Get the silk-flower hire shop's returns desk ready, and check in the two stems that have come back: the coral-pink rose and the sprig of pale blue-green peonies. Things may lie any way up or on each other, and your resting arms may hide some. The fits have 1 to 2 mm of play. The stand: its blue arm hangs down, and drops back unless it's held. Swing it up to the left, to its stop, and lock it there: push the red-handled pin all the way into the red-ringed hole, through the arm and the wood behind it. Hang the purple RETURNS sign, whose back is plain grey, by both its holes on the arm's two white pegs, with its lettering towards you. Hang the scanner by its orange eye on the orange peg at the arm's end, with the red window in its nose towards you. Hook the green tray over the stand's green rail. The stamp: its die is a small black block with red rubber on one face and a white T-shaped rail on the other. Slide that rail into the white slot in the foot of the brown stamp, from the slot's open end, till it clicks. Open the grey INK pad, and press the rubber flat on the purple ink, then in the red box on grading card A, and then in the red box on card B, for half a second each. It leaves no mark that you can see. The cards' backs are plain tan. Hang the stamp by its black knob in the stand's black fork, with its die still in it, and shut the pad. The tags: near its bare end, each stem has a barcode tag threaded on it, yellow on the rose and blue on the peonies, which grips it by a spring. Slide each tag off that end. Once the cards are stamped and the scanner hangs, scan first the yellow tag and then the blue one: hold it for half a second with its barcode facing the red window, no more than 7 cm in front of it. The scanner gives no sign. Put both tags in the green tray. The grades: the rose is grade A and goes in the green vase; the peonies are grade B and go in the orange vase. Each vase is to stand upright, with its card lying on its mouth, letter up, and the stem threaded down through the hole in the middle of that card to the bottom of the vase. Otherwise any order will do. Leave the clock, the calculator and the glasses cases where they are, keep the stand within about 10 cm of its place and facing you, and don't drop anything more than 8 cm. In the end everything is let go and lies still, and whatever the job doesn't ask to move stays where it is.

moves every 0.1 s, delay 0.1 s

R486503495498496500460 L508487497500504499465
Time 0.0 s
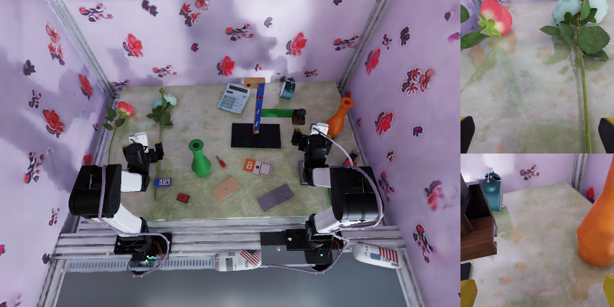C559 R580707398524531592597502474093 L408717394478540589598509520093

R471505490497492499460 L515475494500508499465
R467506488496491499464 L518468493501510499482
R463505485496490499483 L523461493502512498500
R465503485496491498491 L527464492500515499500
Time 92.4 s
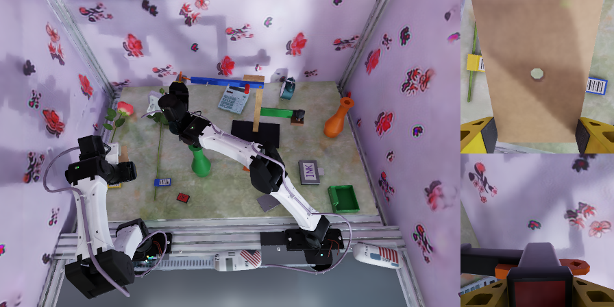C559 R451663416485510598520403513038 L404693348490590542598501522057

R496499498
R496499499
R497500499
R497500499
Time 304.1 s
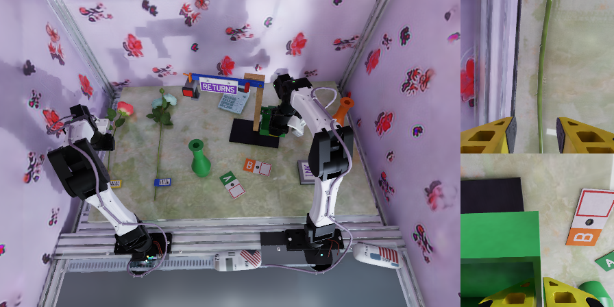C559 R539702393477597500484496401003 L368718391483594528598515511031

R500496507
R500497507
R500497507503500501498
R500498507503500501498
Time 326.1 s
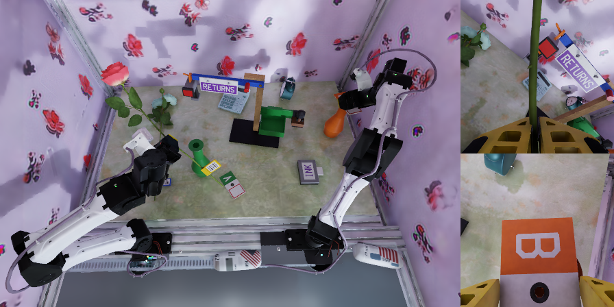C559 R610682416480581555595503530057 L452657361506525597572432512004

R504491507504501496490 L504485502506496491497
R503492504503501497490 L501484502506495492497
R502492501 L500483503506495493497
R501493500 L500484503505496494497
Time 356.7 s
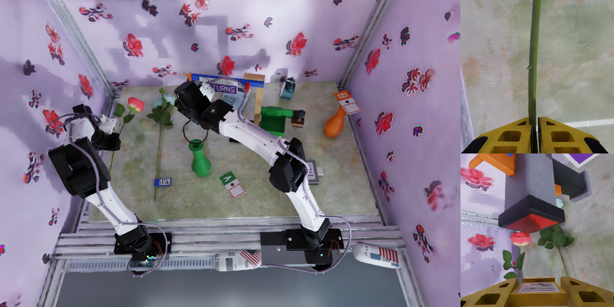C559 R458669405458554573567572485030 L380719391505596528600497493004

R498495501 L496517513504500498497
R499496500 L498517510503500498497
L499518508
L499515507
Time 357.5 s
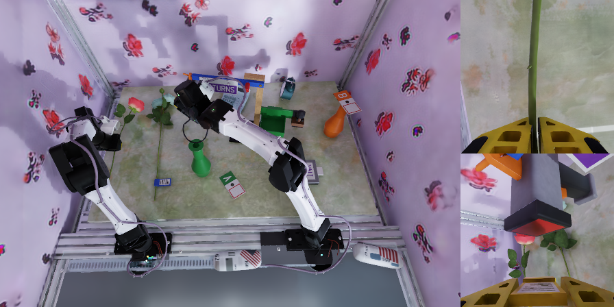C559 R457667405457552574566574486030 L378724394504595530600498493004

L500512505
L500509505
L501509505
L501509504
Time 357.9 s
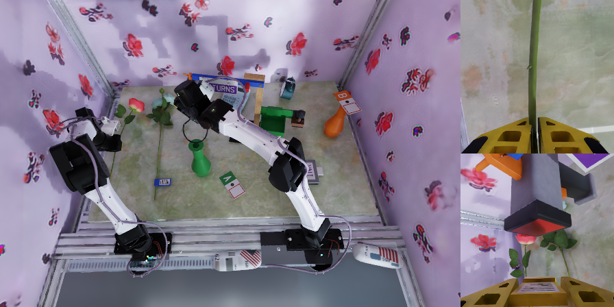C559 R457667405457552574566574486030 L378725395505595531600498493004

L501508503
L500505502
L500501502
hold
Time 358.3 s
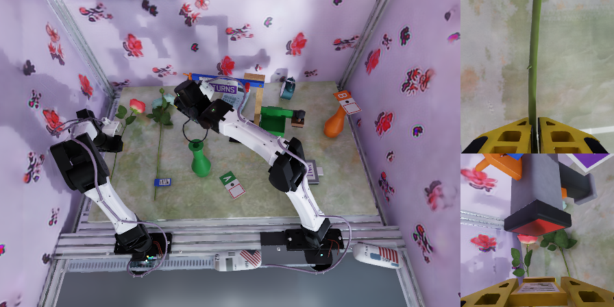C559 R457667405457552574566574486030 L378727395506595531600496493004

hold
hold
hold
hold
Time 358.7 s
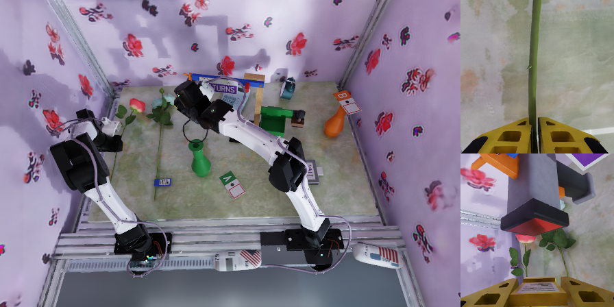C559 R457668405458553573567573486030 L378727395507595532600496492004

hold
R502497494 L500503500
R504496489 L500506500
R514492480 L500510500498500500497
R523478473501502503490 L500513499
R533463476502505506490 L500513499
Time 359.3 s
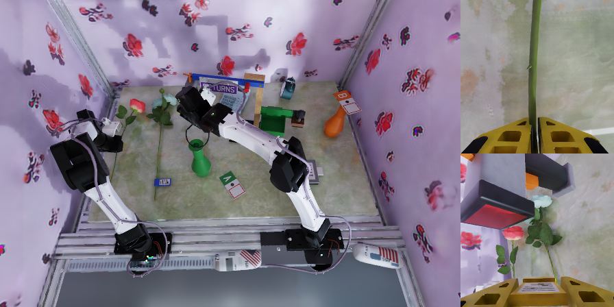C559 R461677401461560570571568482030 L378729395507595531600495493004

R538455485502508508490 L500510500498500501497
R539462493501510507490 L500507500
R544476498499512505490 L500505500
R551488502497513502490 L499503499
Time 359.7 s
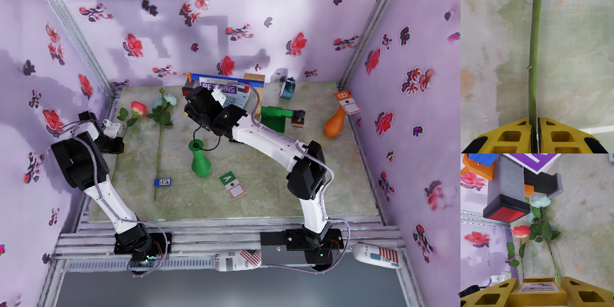C559 R469666396459556572565573480030 L378731395507595530600495493004

R557492503495514501490 L499503499
R546490501496512501490 L499503499
R545489497496511501490 L499503499498499501531
R547492493496511501490 L499503499498499501531
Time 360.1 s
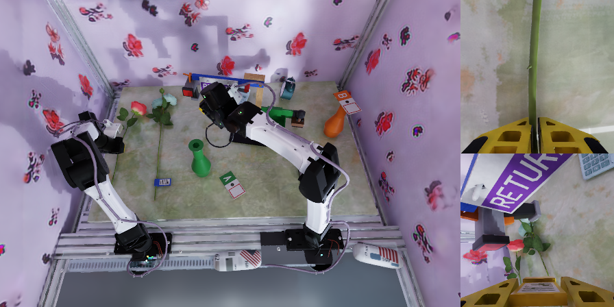C559 R482665398466558574561573470030 L378731395507595530600495493013

R554495491494513500490 L499503499499499501521
R546494494495511500490
R545493492495511501490
R547498489495511501490
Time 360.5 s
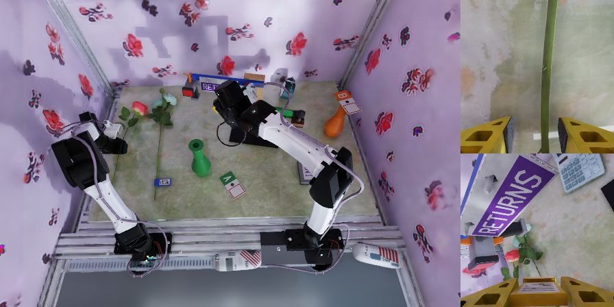C559 R494664397472561574557573462030 L377732395506595529600495494033

R553502486493513501490 L501499499
R543499488495510501490 L501499499
R541500489494512501490 L501498499
R543505490492513501490 L501498500
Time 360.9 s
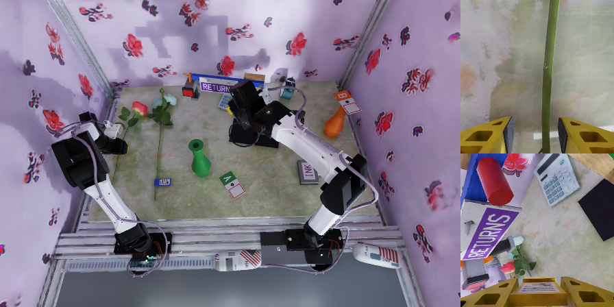C559 R507664395478563574551572453030 L377733395506596529600495494033

R542508491491513500490 L501498500
R544513495488516501490 L501494499
R543516497486519501490 L500490497
R544521499484521502490 L499480494
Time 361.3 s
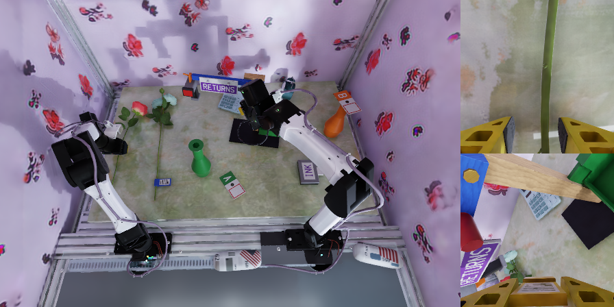C559 R518668396488569571542568440030 L377733395506596529600495494034

R544522501484523502490 L498471491
R541523502483523502490 L502461492
R539525502483524501490 L506453493502500502500
R534525502484521501490 L518455501503499504500
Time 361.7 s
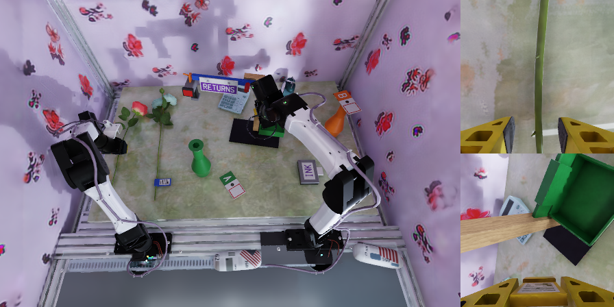C559 R531674399501578563524561424030 L378728393506596529600495494034

R530525502486519500490 L528460506503498505500
R522519500489514500490 L528470507502498504500
R515517504491509500490 L531478507501496504500
R510516508493506499490 L530483506501493505500
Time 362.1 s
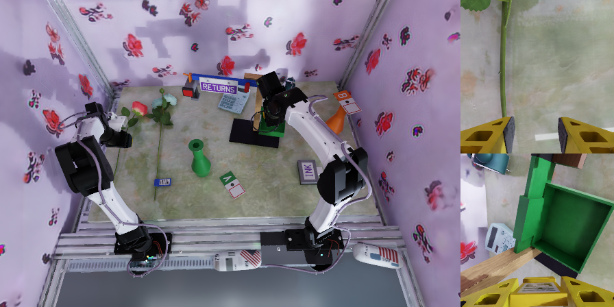C559 R538680401509583555512554417030 L388720397503595532600500492034

R507517512494505499490 L532484507501492506500
R505519511495504499490 L537483509502493506500
R503517510497503499490 L535482511504492507500
R502514510 L530481512504491507500
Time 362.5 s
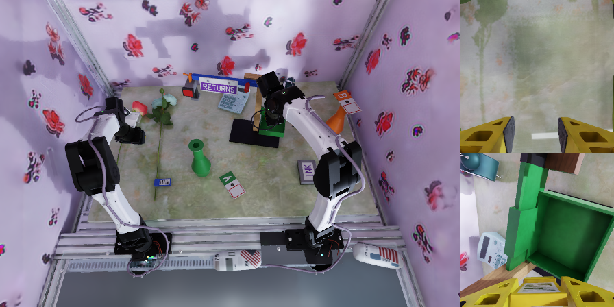C559 R539686405511585551510550414030 L403719400498595530600504494034

R502516508 L527483513505492507500
R503520505497502499490 L523484514506492506500
R504523502496501499490 L518485515507493506500
R504520501496501499490 L510485515507493504500
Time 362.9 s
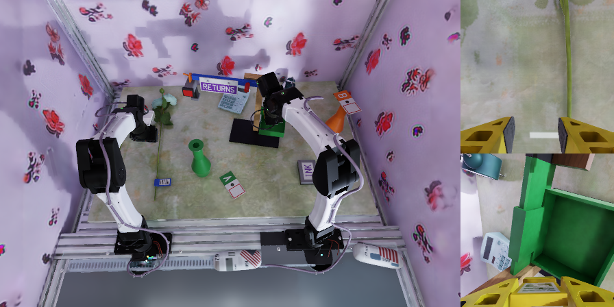C559 R539688407510584553509552415030 L414719401492595530600509498034

R504518501496501499490 L506488516507494503500
R503517501497501498490 L505491516506495503500
R503518501496501498490 L506493516506497502500
R504518500496501498490 L506495516505498502500
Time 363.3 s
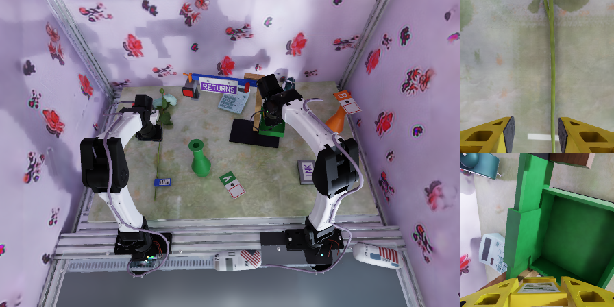C559 R539690408509584553508553415030 L417718402489594531599511501034

R504516500496501498490 L505497516505498502500
R504515499496501498490 L502498514504498502500
R504515499496501498490 L502498514504498502500
R505516498496501498490 L502499514504498502500
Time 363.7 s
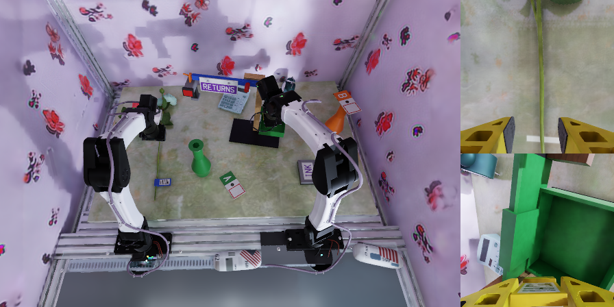C559 R539691408509584554508553416030 L419719403488594532599512502034

R505517498496501498490 L503500513504498501500
R505515498496501498490 L502499513504499501500
R504512499496501498490 L499497512503499501500
R504510499496501498490 L498498510503499501500
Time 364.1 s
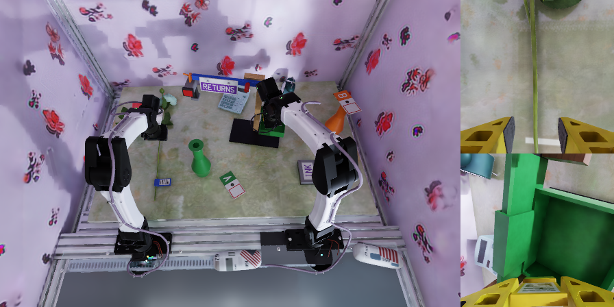C559 R539693408509584553508553416030 L421720404488594533599512502034

R504510498496501498490 L498498510503499502500
R504510498496501498490 L498497510503499501500
R504510498496501498490 L497497509503499501500
R504509498496501498490 L498497508
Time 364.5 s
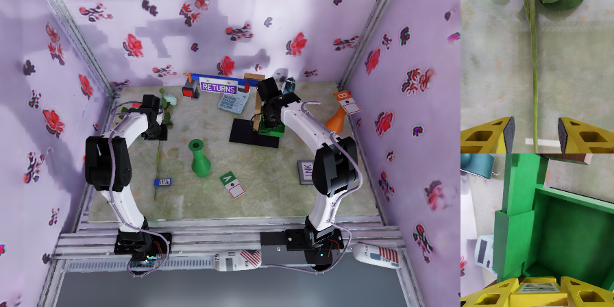C559 R539694408510584553508552415030 L421720405488594533599512502034

R504506497497501498490 L498496508
R503503497 L498496506
R503500497 L499497504
R503500497
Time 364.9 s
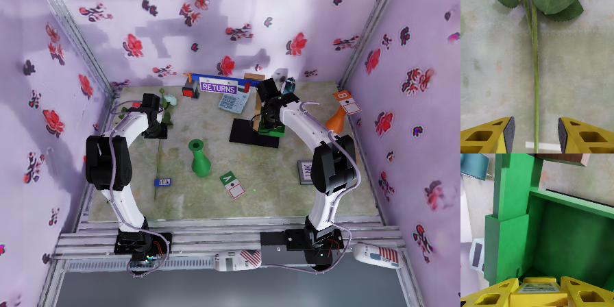C559 R539696408511585551508551414030 L420719406487593535599513503034

R502500498
R502499499
R501498500
R501498501
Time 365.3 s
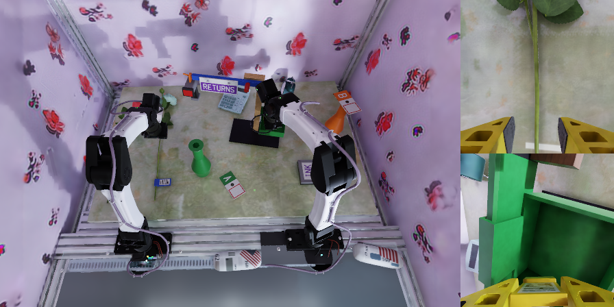C559 R540696408511586550509549413030 L420719407487593535599513503034

R501498501
R500498501
R500500502 L500503500
R501502502 L499506501
R501505502 L499513503499500501500
R501508502 L498520505
R501510502 L498522506
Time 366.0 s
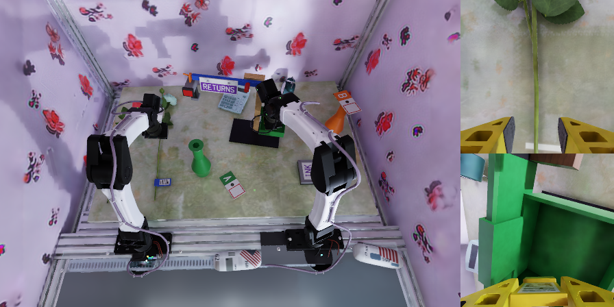C559 R540696408511586550509549413030 L420722407487593535599513503034

R501511502 L497520506
R501510503 L498517504
R500508504 L498513502
R500507504 L497513500
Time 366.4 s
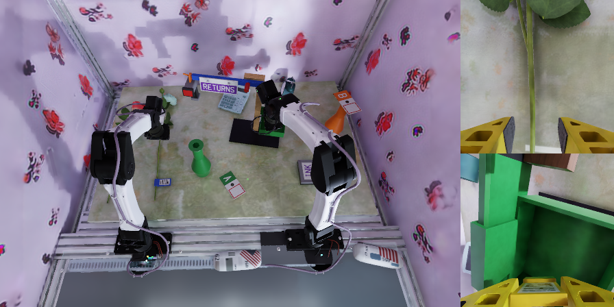C559 R540697407512586549508549413030 L421726410487593536599513503034

R500507504 L497514499
R500507503 L496515498
R500507503 L496516497
R499506503 L496514496
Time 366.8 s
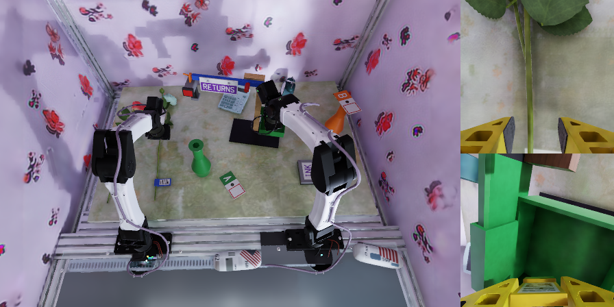C559 R540698408511586550508549413030 L420729412487592536599513504034

R499503503 L496513496
R499500502 L497512495
L497510494
L497509493
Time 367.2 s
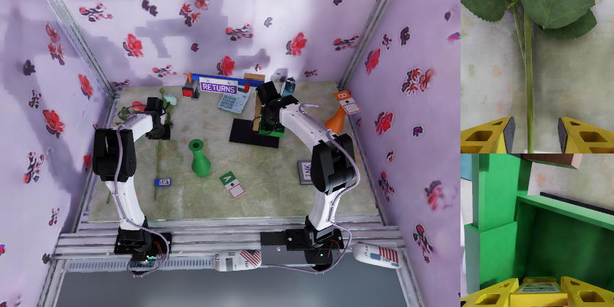C559 R540699408511586551508550414030 L420730412487592537599513504034

L497508493
L497508493
L497508493
L498508492
L499507494
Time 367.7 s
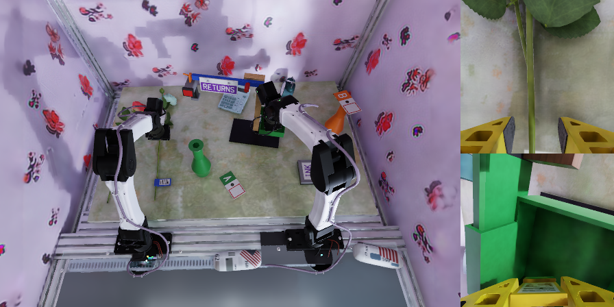C559 R540699408512586551508550414030 L419731412486592536599513504034

L500504496
hold
hold
hold
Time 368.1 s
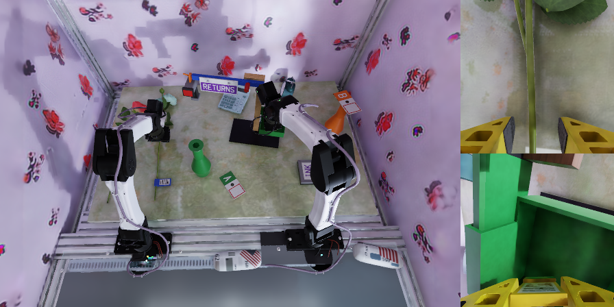C559 R540699408512586551508550414030 L419732411486593535599513503034

hold
hold
R500500499499500500518 L500500500500500500466
R501500499499500500518 L500499500500500500466
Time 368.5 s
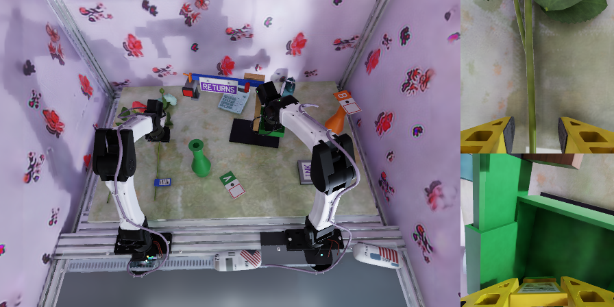C559 R540699408512586551508550414034 L419732411486593535599513503012

R501500499499500500513 L500499500500500500488
hold
hold
hold
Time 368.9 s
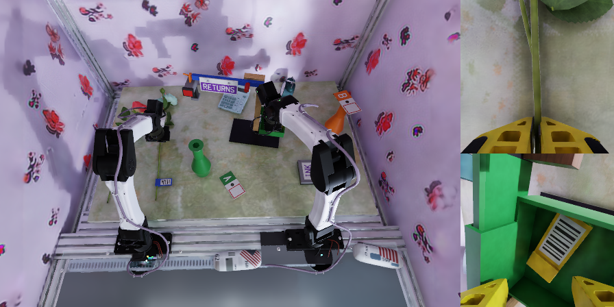C559 R540699408512586551508550414046 L419732411486593535599514503004

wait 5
R499498501
R499498501
R499498501
R499498502
R499498502
R499499502
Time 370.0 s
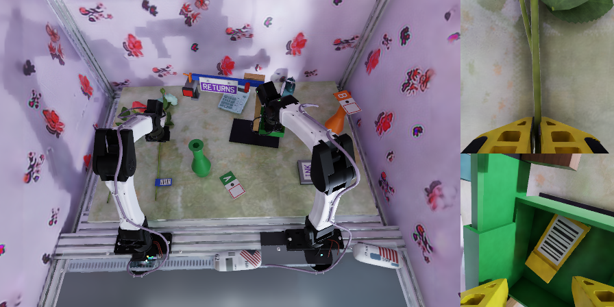C559 R540699408512586550508550414046 L419732411486593535599514503004

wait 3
L500497500
L500494500
L500485497
L499476495
L499462491
L498449486
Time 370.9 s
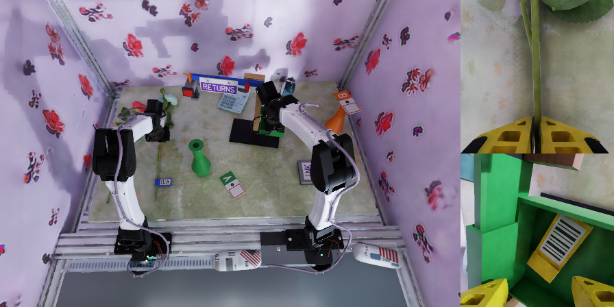C559 R540699409512586550508550414046 L419731410486593533599514503004

L498452489
L498446494506500500496
L499444496508499500496
L500447495508499500496
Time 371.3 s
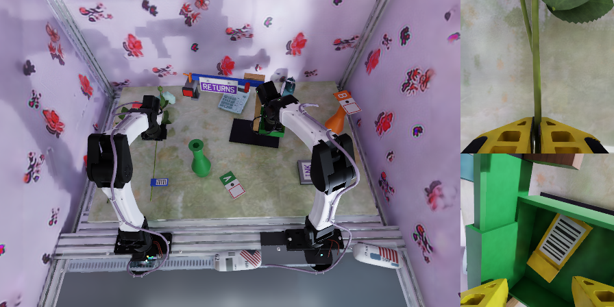C559 R540699409512586550508550414046 L419721405486593533599514503004

L501441498512499500496
L501438500515498500496
L502435501517498500496
L501448502514497500496
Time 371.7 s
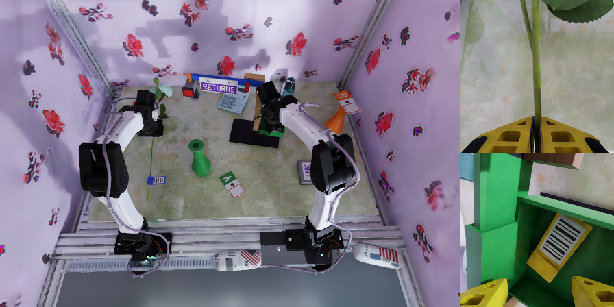C559 R540699409511586550508550414046 L419707404486590541599514504004

R500497499 L502448501515497499496
R500495498 L503446499516497499496
R499493497 L504438498518496498496
R499494497 L504445498516497498496
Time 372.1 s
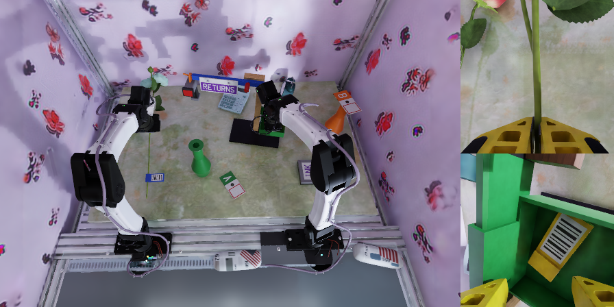C559 R540698409511586550508550414046 L418696403486585550599513506004

R499490494 L504445496517496498496
R498484492 L504444495517496498496
R498479491 L505438492519496498496
R499480492 L504445494517497498496
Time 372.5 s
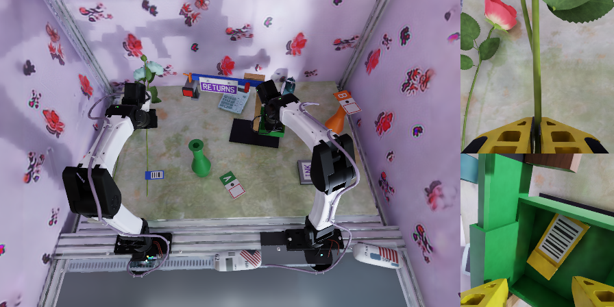C559 R540697408512586549508548413046 L419684401485579560599512509004

R500476488502501501518 L503444492518496497496
R501473483503501501518 L502444490518496496496
R500466480503501501510 L503438487520496496496
R499466483505500502500 L503445489518497496496
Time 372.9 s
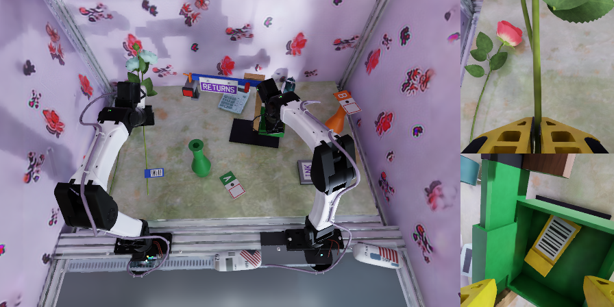C559 R541695405513587547509546412064 L419673398485571568599509512004

R501464479505501502500 L503446487518497496496
R504465475505501502500 L502446485518497496496
R505464469504501501500 L503440482520496495496
R504470474503501501500 L502447484518497496496
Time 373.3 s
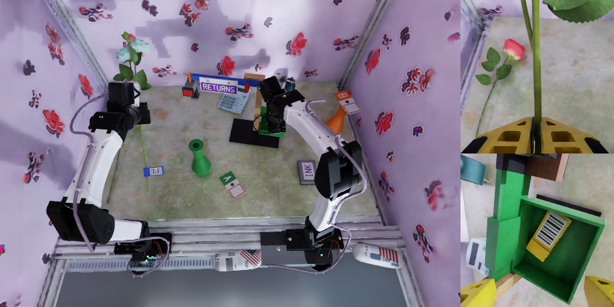C559 R542687401511586549510548413064 L420662394485563576599506514004

R502468466504499500500 L508440482521496493496
R500464458506497499500 L514434479524495491496
R493454448511493499500 L525426478527495486496
R490450441514490498500 L530420477529494482496
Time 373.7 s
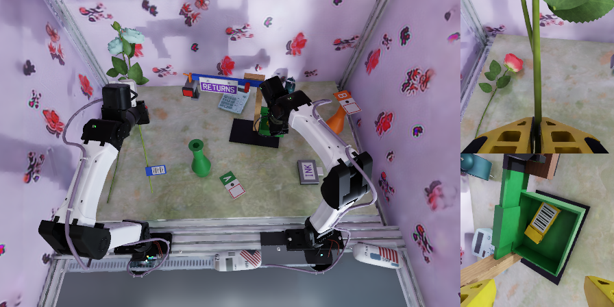C559 R539677391507584553515552416064 L425651388488553584599500515004

R490453440516488497500 L530421478529492478496
R492458441516488496500 L527425477528491476496
R491468450514489495500 L520435481525491476496
R490475458512490495500 L514440485523491476496
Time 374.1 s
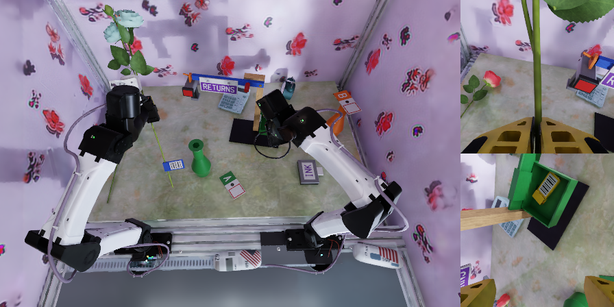C559 R532662372496575566529564429065 L438636381493539592598483514004

R490483466510493495500 L510444488522491477496
R486488470508494495500 L514453495519493479496
R483487471508494496500 L519461502516494480496
R481484472508494498500 L522467509514495481496
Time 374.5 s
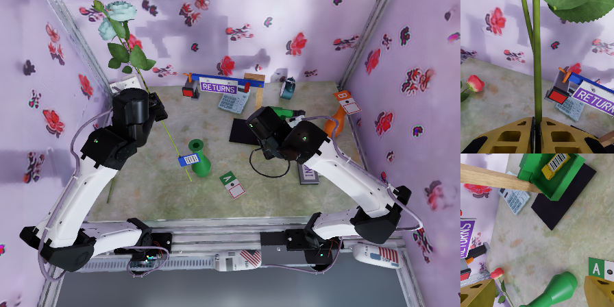C559 R523659361490572569543566438065 L444630379494531595594470516004

R489484481507498500500 L518471510512495484496
R490486486507499500500 L522479513510496486496
R489490487507499499500 L526482514510497486496
R483491483507496499500 L533484517510498486496
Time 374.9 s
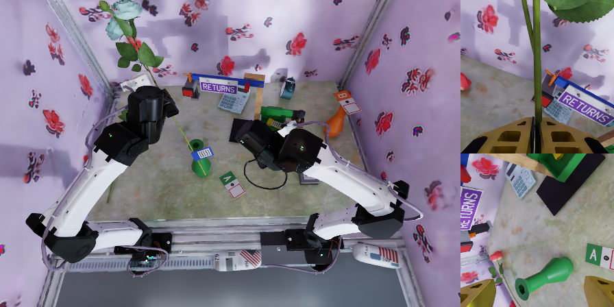C559 R516656354485569571549568445065 L451632383494530595592465517004

R488491488506498500500 L526482514509498487496
R495493496506501501500 L524482512509497487496
R499495502505503501500 L521479510509497486496
R499497503505502501500 L522479509510497486496
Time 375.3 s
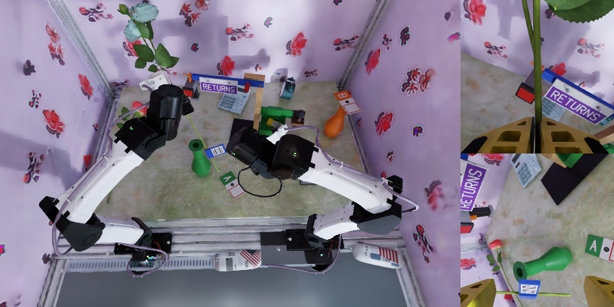C559 R512656351482568571553568449065 L460636388495531595591463517004

R497498503504502502500 L520480508509498487496
R497498503505501502500 L517481507509498488496
R496498503505501502500 L513478505509498489496
R497500504505501502500 L511477504509498489496
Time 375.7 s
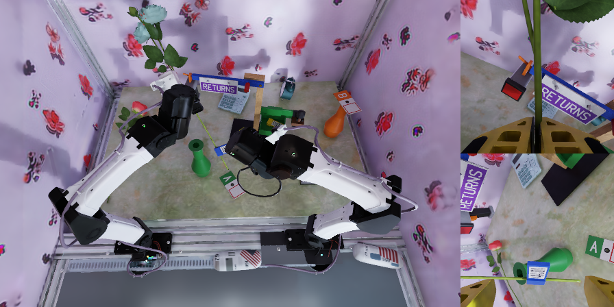C559 R511656351482567572552568449065 L465638390496531595590460517004

R497501505504501501500 L510478504508498490496
R498502505504501501500 L510478504508498490496
R498502506504501501500 L511478504508498490496
R498503506504501501500 L511479503508498490496
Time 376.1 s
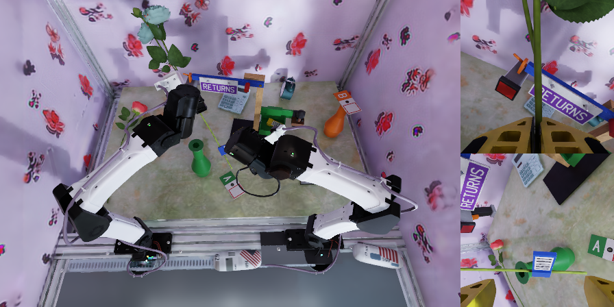C559 R510656352481567572552569450065 L468639391496531595590460517004

R499502505504501501500 L509478502508498490496
R500501505504502501500 L506476502508498490496
R500500504503502501500 L504475501508498490496
R501500504503502501500 L504475501508498490496
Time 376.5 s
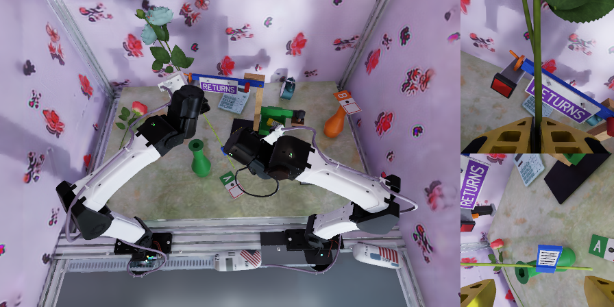C559 R510657352481567572553569450065 L469640391496531595590459517004

R501500504503502501500 L504476501508498490496
R501500504503502501500 L504476501508498491496
R501500503503502501500 L503479501507499492496
R502498503503501501500 L501485501505499494496
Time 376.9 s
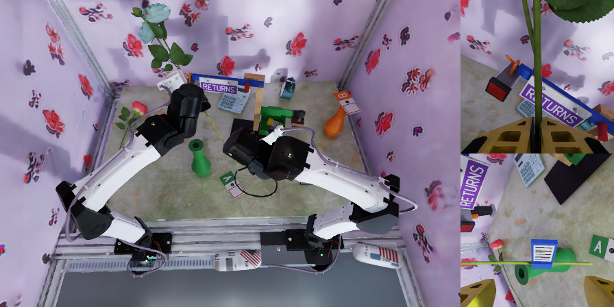C559 R510658352482566573552569450065 L470636391497526596587453516004

R502497502 L500493501502499497496
R502496501 L500497500
R502496500
R503496499 L501503500
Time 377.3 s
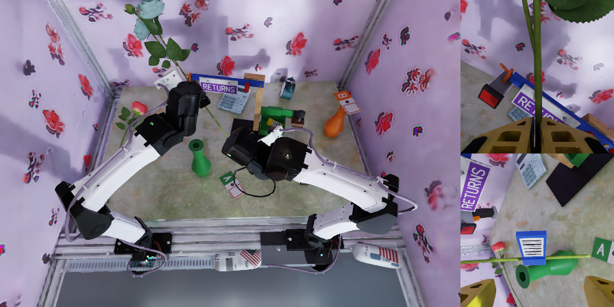C559 R509658353482565574552570451065 L470633392496524597585450515004

R503497499 L501504500
R502498499 L501504500
L501504500
L501503500
